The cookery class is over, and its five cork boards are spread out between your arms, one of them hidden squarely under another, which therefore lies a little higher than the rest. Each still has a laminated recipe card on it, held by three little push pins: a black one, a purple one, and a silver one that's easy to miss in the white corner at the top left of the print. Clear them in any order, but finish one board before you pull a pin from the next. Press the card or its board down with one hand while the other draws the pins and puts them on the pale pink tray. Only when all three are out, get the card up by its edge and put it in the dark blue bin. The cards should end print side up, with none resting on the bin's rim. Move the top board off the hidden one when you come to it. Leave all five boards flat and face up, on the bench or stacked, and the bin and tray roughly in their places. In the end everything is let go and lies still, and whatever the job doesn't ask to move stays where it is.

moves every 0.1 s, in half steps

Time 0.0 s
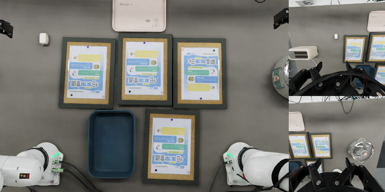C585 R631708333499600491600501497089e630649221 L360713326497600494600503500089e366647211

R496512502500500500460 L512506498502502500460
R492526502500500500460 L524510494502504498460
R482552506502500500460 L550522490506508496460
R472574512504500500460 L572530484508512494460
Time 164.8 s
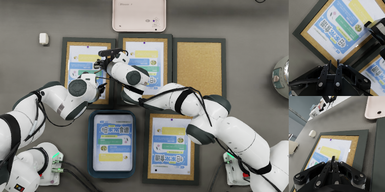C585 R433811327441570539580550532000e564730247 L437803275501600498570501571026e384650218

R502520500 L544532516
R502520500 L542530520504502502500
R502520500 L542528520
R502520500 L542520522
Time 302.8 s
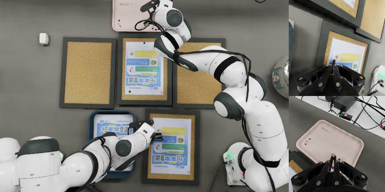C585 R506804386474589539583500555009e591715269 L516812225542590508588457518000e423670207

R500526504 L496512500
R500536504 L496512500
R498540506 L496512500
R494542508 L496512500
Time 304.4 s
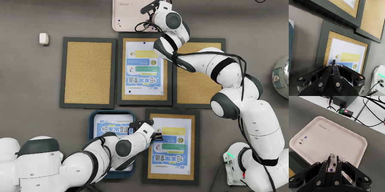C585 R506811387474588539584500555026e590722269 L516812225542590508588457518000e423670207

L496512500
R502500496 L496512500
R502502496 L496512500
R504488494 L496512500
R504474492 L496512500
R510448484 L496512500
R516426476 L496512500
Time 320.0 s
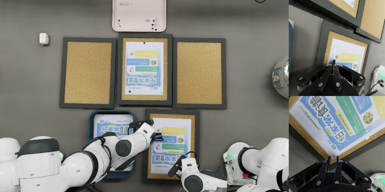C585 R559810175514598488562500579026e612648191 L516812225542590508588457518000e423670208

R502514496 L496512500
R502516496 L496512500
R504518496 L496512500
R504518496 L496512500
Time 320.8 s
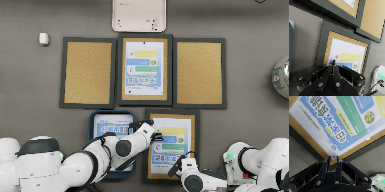C585 R559811174514598488562501579026e610648192 L516812225542590508588457518000e423670208

R504516498 L496512500
R504514498 L496512500
R502512498 L496512500
R502512498 L496512500
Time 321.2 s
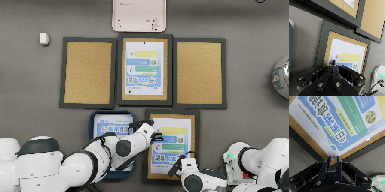C585 R559812175514598488561501579026e609648192 L516812225542590508588457518000e423670208

R500508498 L496512500
R498504496 L496512500
R498504496498502500474 L496512500
R498504496498500500474 L496512500
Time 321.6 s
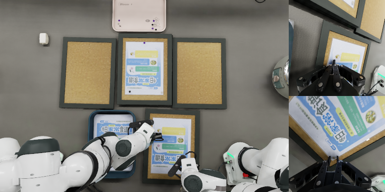C585 R559813175515598489561500579026e608649193 L516812225542590508588457518000e423670208

R498504496498500500475 L496512500
R504500498498500498492e502500500 L496512500
R502498498498500498491 L496512500
R504498498498500498491 L496512500
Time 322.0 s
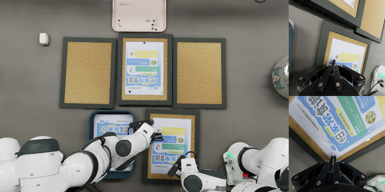C585 R559813175514598489561500579009e608649193 L516812225542590508588457518000e423670208

R504498498 L496512500
R504498498 L496512500
R504498498 L496512500
R504498498 L496512500
R504498498 L496512500
R504498498 L496512500
R504498498 L496512500
R504498498 L496512500
R504498498 L496512500
R504498498 L496512500
R504498498 L496512500
R504498498 L496512500
R504498498 L496512500
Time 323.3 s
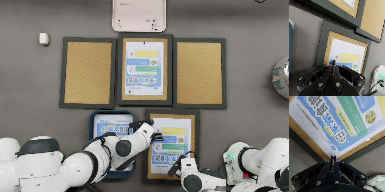C585 R559813175515598488561500579009e608649193 L516812225542590508588457518000e423670208

R504498498 L496512500
R504500498 L496512500
R504500498 L496512500
R504500498 L496512500
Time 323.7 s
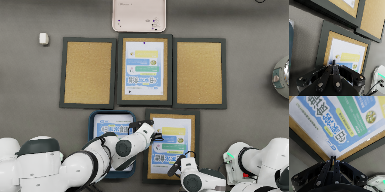C585 R559813175515598488561501579009e608649193 L516812225542590508588457518000e423670207

R504488498 L496512500
R504476498 L496512500
R502458498 L496512500
R502442500 L494512500
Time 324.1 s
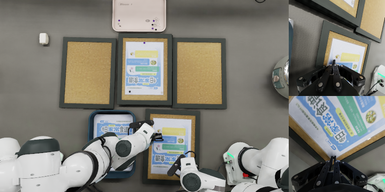C585 R559811174517598486562501579009e610648192 L516812225543590508588457517000e424670207

R500430506 L494512502
R498424512508500506491 L494512504
R494412532510500508491 L492514504
R486402554512502512491 L492512504
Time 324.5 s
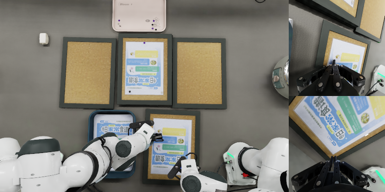C585 R560803174519597486561500579009e621647188 L516812224543590508588456517000e424670207

R478414584514506514491 L492512504
R473430604516506516491 L492512504
R475448620518506516491 L492512504
R485468604516504510491 L492512504
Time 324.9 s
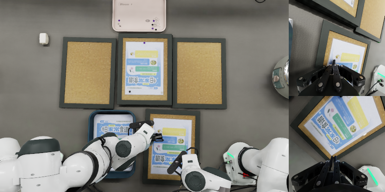C585 R556793183513598488563501577009e633647185 L516812224543590508588456517000e424670207

R487478608516502508491 L492512504
R485484610516502508491 L492512504
R481484620518502510491 L492512504
R481484604516502510491 L492512504
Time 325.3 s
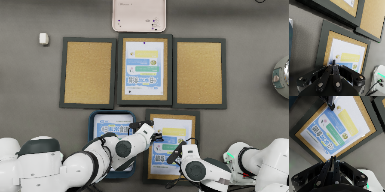C585 R554792195511599491565500576009e634647185 L516812224543590508588456517000e424670207

R477486606516504512491 L492512504
R473486608518502512491 L492512504
R469488618518502512491 L492512504
R473490600516502510491 L492512504
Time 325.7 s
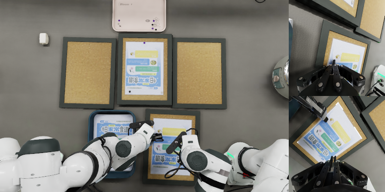C585 R552791207507600495566499575009e633646186 L516812224543590508588456517000e424670207

R471492602514502508491 L492512504
R469494604514502508491 L492512504
R465498612514502510491 L492512504
R469500594512502508491 L492512504
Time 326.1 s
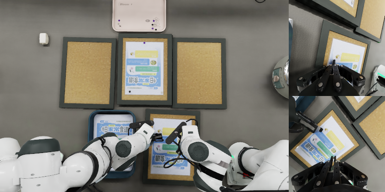C585 R549790219504600499567498574009e630646187 L516812224543590508588456517000e424670207

R467504596510502508491 L492512504
R465504600512502506491 L492512504
R463502612512502508491 L492512504
R467502594510502506491 L492512504
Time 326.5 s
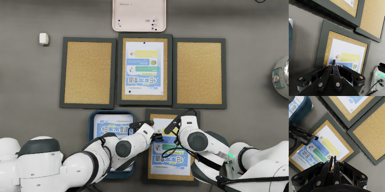C585 R546790231501600502569498573009e626646191 L516812224543590508588456517000e424670207

R467504596510502508491 L492512504
R465502600512502508491 L492512504
R463502610514502508491 L492512504
R469502594512502508491 L492512504
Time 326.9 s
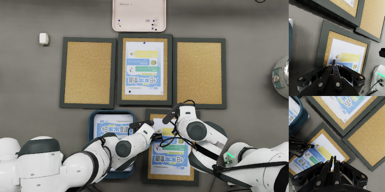C585 R543790243499600505570497571009e621646196 L516812224543590508588456517000e424670207

R469502596510504508491 L492512504
R467502600510502508491 L492512504
R465500610512502508491 L492512504
R469500594512502508491 L492512504
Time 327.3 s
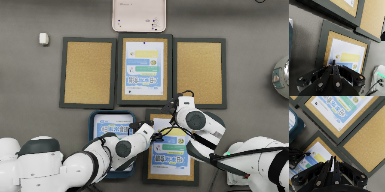C585 R541790255496600508571497570009e617647202 L516812224543590508588456517000e424670207

R467502596510502508491 L492512504
R465502598512502508491 L492512504
R463500608512502510491 L492512504
R468500592512502508491 L492512504
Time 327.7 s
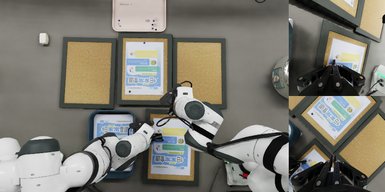C585 R538790266494599511572497569009e614648209 L516812224543590508588456517000e424670207

R467502594510504508491 L492512504
R467502598512504508491 L492512504
R463500608512504510491 L492512504
R468500592512504510491 L492512504
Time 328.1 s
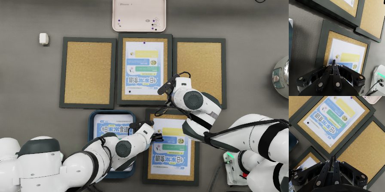C585 R535790278492599514573497568009e611650215 L516812224543590508588456517000e424670207

R467500596512504510491 L492512504
R465500598512504510491 L492512504
R463498608512504510491 L492512504
R470498592512504508491 L492512504
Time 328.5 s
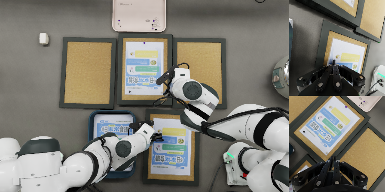C585 R532791289489598517575497566009e608652221 L516812224543590508588456517000e424670207

R467498596512504508491 L492512504
R467500600512504510491 L492512504
R463498610512504510491 L492512504
R469498594512502510491 L492512504
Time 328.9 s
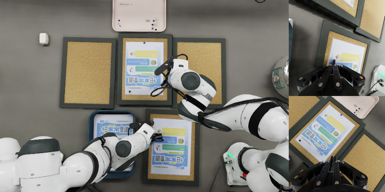C585 R529791301487597520577497564009e605655227 L516812224543590508588456517000e424670207

R469498598512502510491 L492512504
R467498602514500510491 L492512504
R465496612514500510491e474534546 L492512504
R471494594512500508491 L492512504
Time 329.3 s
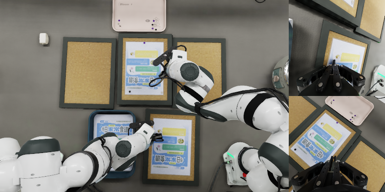C585 R526791311485596523578497563009e603658232 L516812224543590508588456517000e424670207

R469496596512500508491 L492512504
R463496596512502510491 L492512504
R457494604512502512491 L492512504
R464494590510502510491 L492512504
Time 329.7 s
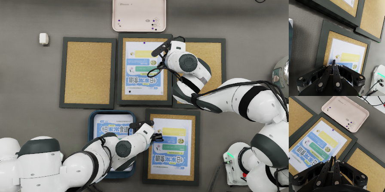C585 R524791325483595527578496562009e600663238 L516812224543590508588456517000e424670207

R463496594510502510491 L492512504
R465496600510504512491 L492512504
R465494610512504512491 L492512504
R471494596510504512491 L492512504
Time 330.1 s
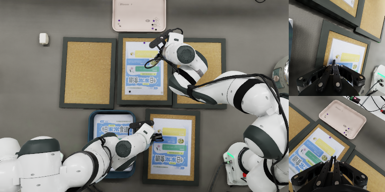C585 R520791336481593530580496561009e597667243 L516812224543590508588456517000e424670207

R469494600510502512491 L492512504
R467494604512502512491 L492512504
R465492612512504512491 L492512504
R467492594510504512491 L492512504
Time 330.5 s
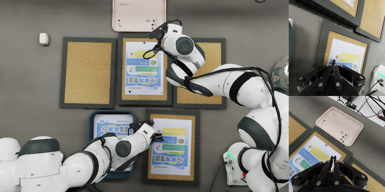C585 R517791347479592534581497559009e595673249 L516812224543590508588456517000e424670207

R469494598510504512491 L492512504
R469496604510504510491 L492512504
R467494614512504512491 L492512504
R473494596510502510491 L492512504
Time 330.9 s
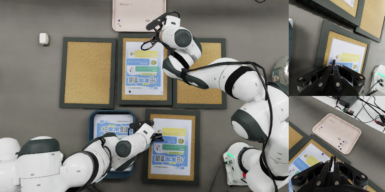C585 R514792359477590537582497558009e593680254 L516812224543590508588456517000e424670207

R473496600510504510491 L492512504
R473498602508504510491 L492512504
R469496612510504510491 L492512504
R473496596508504510491 L492512504
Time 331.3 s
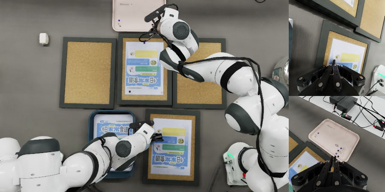C585 R511793370475588540582497557009e591689259 L516812224543590508588456517000e424670207

R473506600508504512491 L492512504
R473514598508504512491 L492512504
R475516598508504512491 L492512504
R478512588508504512491 L492512504
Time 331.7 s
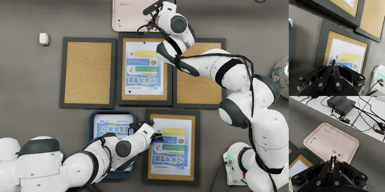C585 R508796381474586543583498555009e590699263 L516812224543590508588456517000e424670207

R482516574508504512491 L492512504
R486516560506502510491 L492512504
R490516550506502510491 L492512504
R492510544504502510491 L492512504
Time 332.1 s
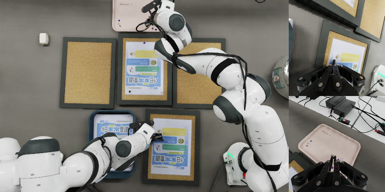C585 R506801386473585545584498555009e588709266 L516812224543590508588456517000e424670207

R494504540504502510491 L492512504
R498502536504502508491 L492512504
R500500532504502508491 L492512504
R500502528504502506491 L492512504
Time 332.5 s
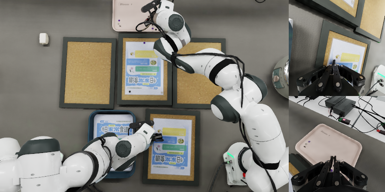C585 R506804388472585545584499555009e588714267 L516812224543590508588456517000e424670207

R500502526504502506491 L492512504
R502498524504502506491 L492512504
R502492524504502506491 L492512504
R500488522504502506491 L492512504
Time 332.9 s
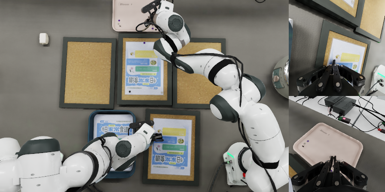C585 R506806388472585545584499554009e588716267 L516812224543590508588456517000e424670207

R500484522504502506491 L492512504
R500484522504502506491 L492512504
R502484522504502506491 L492512504
R502486520502502506491 L492512504
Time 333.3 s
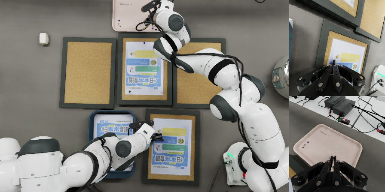C585 R505805389471584546584499554009e588716267 L516812224543590508588456517000e424670207

R502492514 L492512504
R502498508 L492512504
L492512504
L492512504
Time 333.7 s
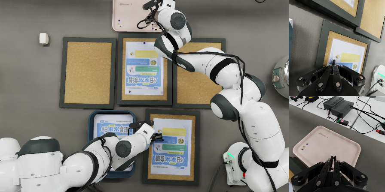C585 R506804391470583546585501553009e589717268 L516812224543590508588456517000e424670207

R496500498 L492512504
R498498498 L492512504
L492512504
L492512504
L492512504
R500506500 L492512504
R502514500 L492512504
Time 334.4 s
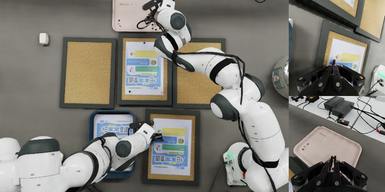C585 R506804391469583546584501554009e589718268 L516812224543590508588456517000e424670207

R502524500 L492512504
R502534500 L492512504
R500534502504500498491 L492512504
R500532504 L492512504
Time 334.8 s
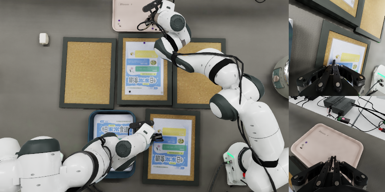C585 R506808390470583546584501554009e589719268 L516812224543590508588456517000e424670207

R500522504 L492512504
R500510506 L492512504
R500502506502500498517 L492512504
R500498506502500498517 L492512504
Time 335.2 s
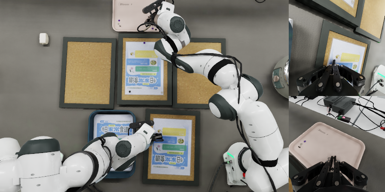C585 R506811390469583546584501554014e588722268 L516812224543590508588456517000e424670207

R502498504502500498517 L492512504
R502500504502500498507 L492512504
L492512504
L492512504
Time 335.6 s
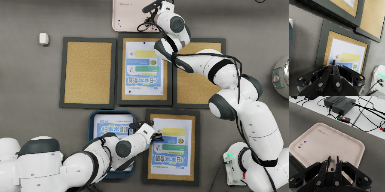C585 R506810391469583547584500554026e588722268 L516812224543590508588456517000e424670207

L492512504
L492512504
L492512504
L492512504
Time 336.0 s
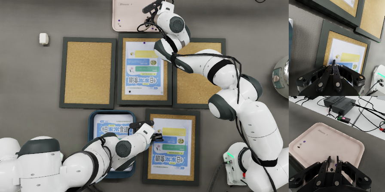C585 R506810391470583547584500555026e588722268 L516812224543590508588456517000e424670207

L492512504
L492512504
L492512504
R502488496 L492512504
R502474496 L492512504
R508448486 L492512504
R512424478 L492512504
R520424468 L492512504
R526432458 L492512504
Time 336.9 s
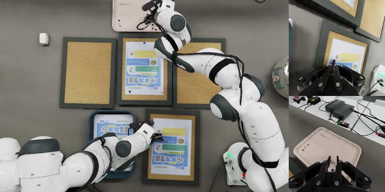C585 R505802392469581549584499555026e588717268 L516812224543590508588456517000e424670207

R528458458494502498500 L492512504
R526478464494502498500 L492512504
R524492470494502498500 L492512504
R520498476 L492512504
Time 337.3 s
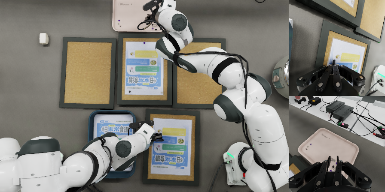C585 R507798389470582548584499555026e589709267 L516812224543590508588456517000e424670207

R516498480 L492512504
R514496482 L492512504
R514498482 L492512504
R512506480 L492512504
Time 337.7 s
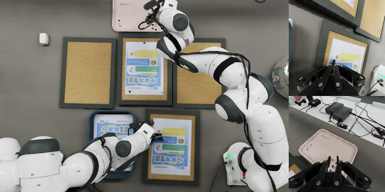C585 R508796389469582549584499554026e590707266 L516812224543590508588456517000e424670207

R510516480 L492512504
R504520482 L492512504
R500518490 L492512504
R498510498 L492512504
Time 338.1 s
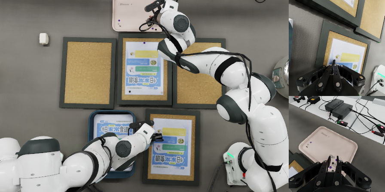C585 R509798386471583547584499554026e590705266 L516812224543590508588456517000e424670207

R496502502 L492512504
R494498504 L492512504
R494498504 L492512504
R494500504 L492512504
R496500504 L492512504
R496500506 L492512504
R498500506 L492512504
R498500506 L492512504
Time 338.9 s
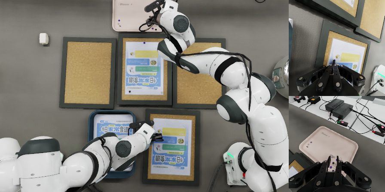C585 R509798386470583547584500554026e590705266 L516812224543590508588456517000e424670207

R498502504 L492512504
R498504504 L492512504
R498504502 L492512504
R498504502 L492512504
R502504494498504500512 L492500504
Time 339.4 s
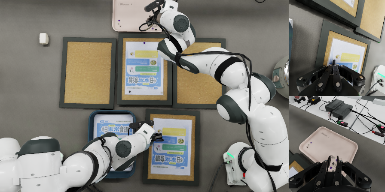C585 R509798387470583547584500554026e590705266 L516812224543590508588456517000e424670207

R506504484498508500512 L492488504
R518502458492520502511 L492466504498502506500
R530502430490530502500 L492444504498504510500
R544498408486538502500 L494438504496512518540
